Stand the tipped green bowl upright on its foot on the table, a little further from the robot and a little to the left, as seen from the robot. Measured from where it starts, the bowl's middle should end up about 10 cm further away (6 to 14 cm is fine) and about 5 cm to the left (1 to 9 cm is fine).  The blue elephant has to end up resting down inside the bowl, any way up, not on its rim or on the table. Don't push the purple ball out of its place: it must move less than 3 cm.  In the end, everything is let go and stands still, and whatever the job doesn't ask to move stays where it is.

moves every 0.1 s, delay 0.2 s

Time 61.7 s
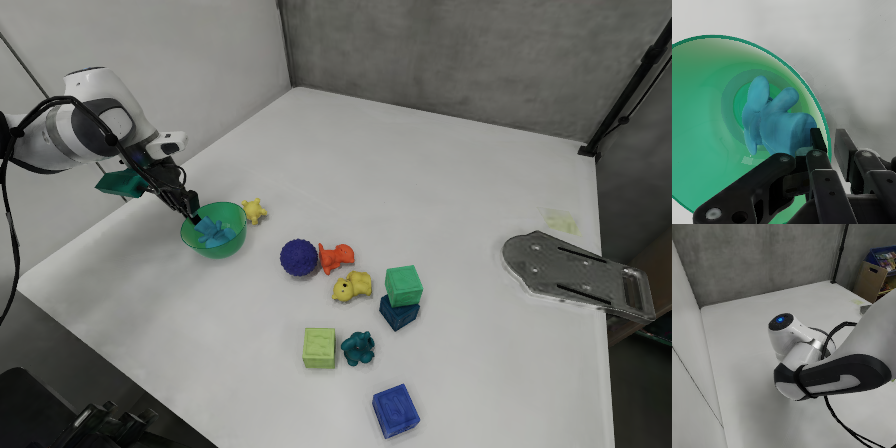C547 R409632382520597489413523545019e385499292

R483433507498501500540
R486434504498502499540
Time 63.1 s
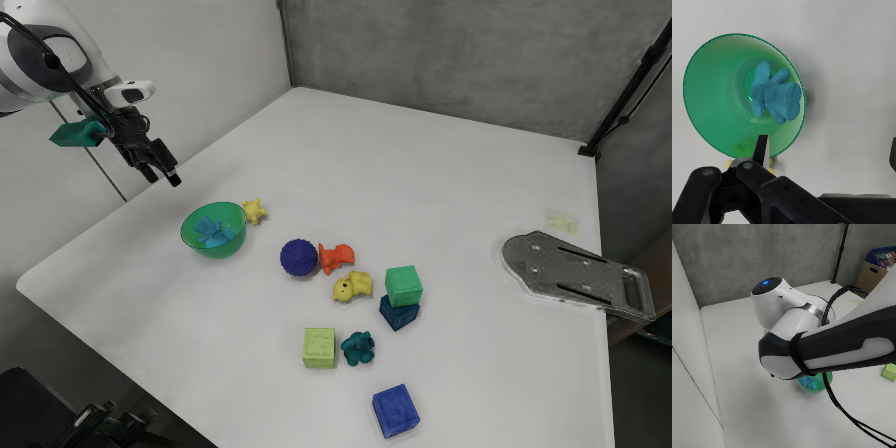C547 R402607386521597489414523545088e384487286

R498498501
hold
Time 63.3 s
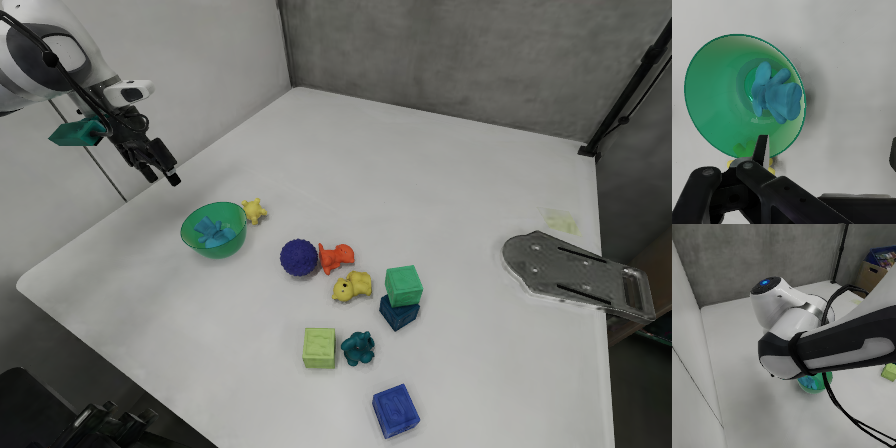C547 R402606386521597489414524545088e384487286

hold
hold
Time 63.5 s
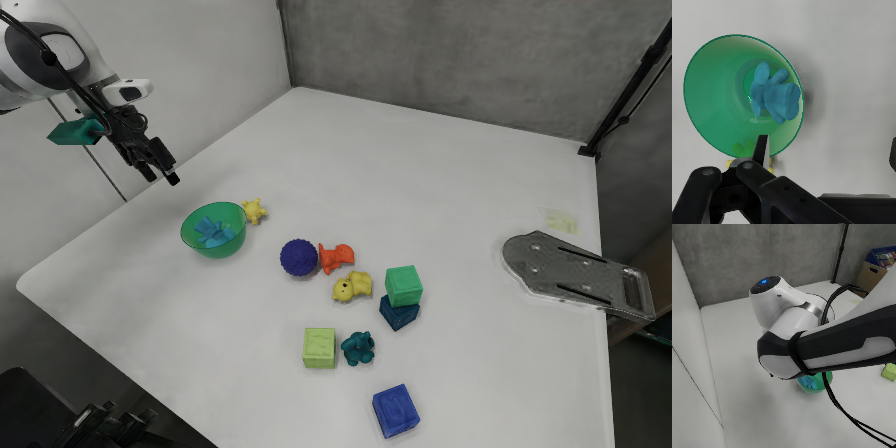C547 R401606386521597489414523545088e384487286

hold
hold
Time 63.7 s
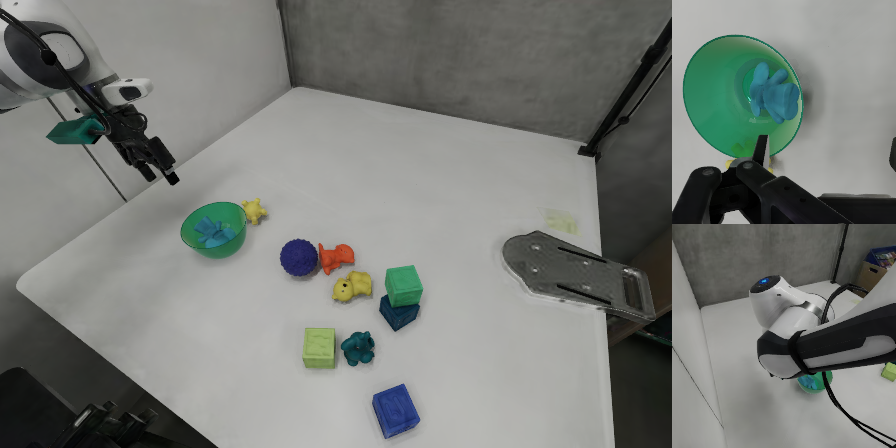C547 R401606386520597489414523545088e384487286

hold
hold
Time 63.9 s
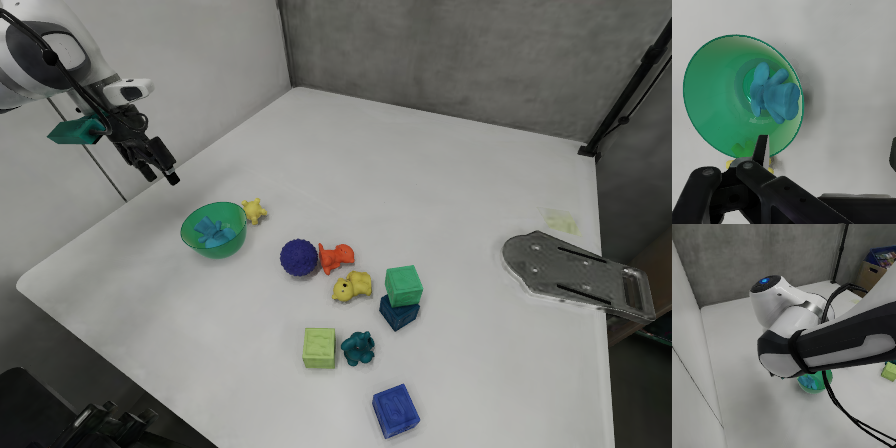C547 R401606386520597489414523545088e385487286

hold
hold
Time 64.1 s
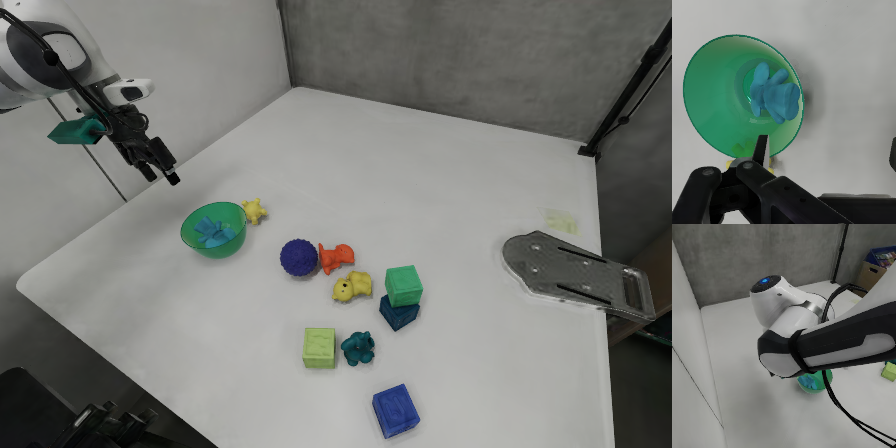C547 R401606386520597489414523545088e385487286

hold
hold
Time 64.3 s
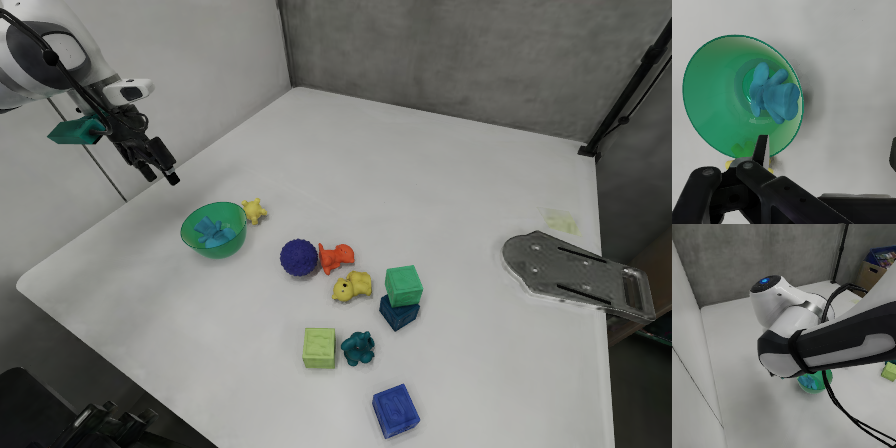C547 R401606386520597489414523545088e385487286

hold
hold
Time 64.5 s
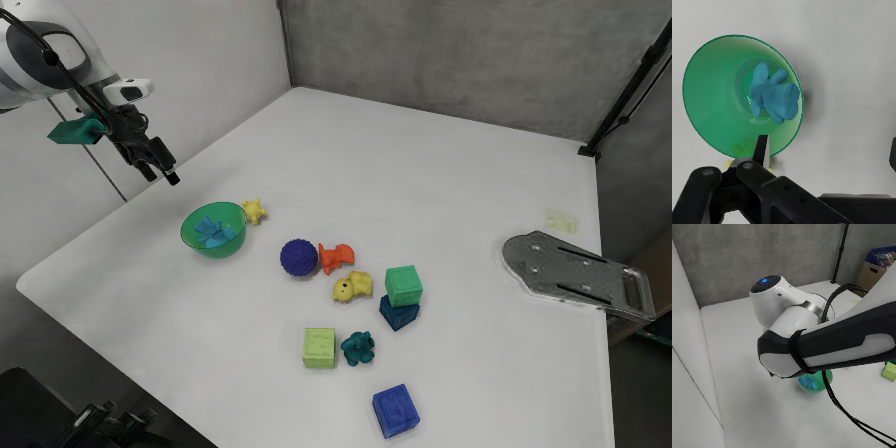C547 R401606386520597489414523545088e385487286

hold
hold
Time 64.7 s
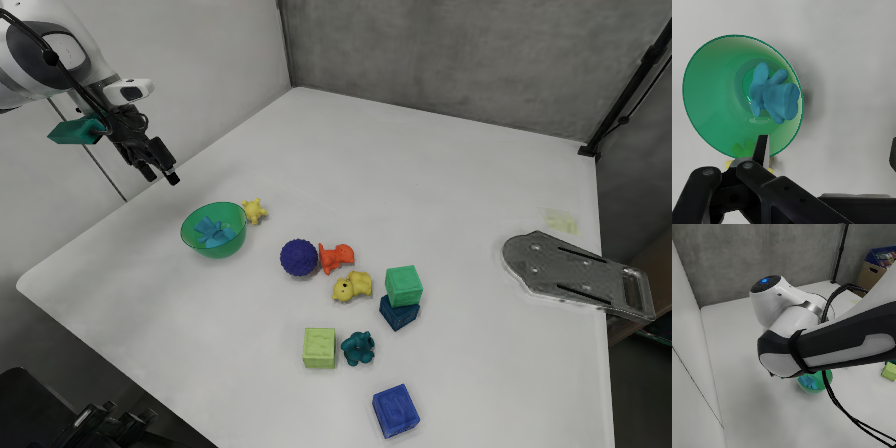C547 R401606386520597489414523545088e385487286

hold
hold
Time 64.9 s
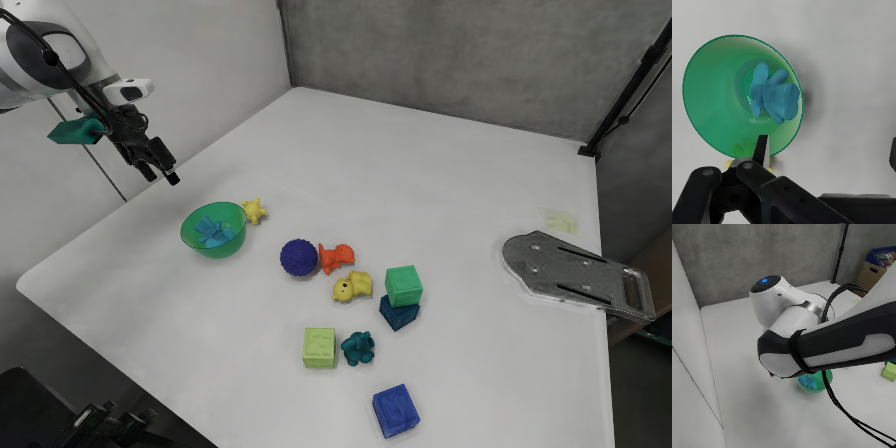C547 R401606386520597489414523545088e385487286

hold
hold
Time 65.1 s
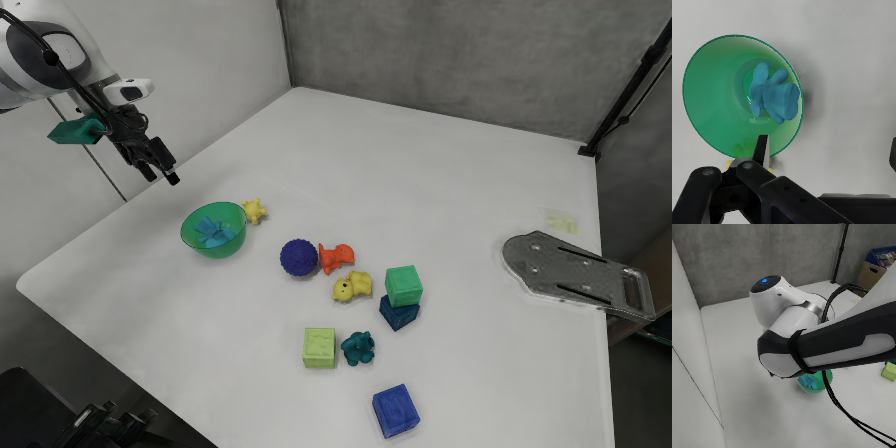C547 R401606386520597489414523545088e385487286

done
